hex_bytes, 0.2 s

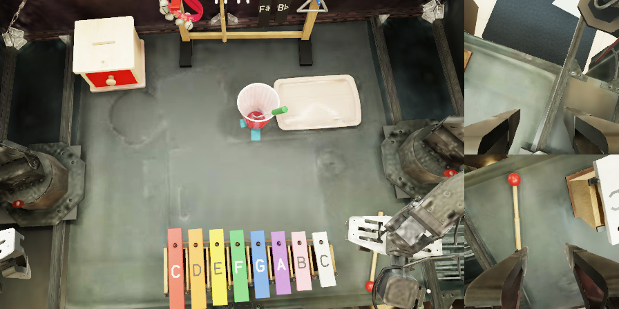R 264 693 22, 0 99 -15, -98 3 19, 42. L -382 621 -40, 17 91 -39, -92 0 -40, 45. Camera 854, -1 96 28, 100 1 0

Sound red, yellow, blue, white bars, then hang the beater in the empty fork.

7D27348C97DA76A84E49F8008008008008008003D6
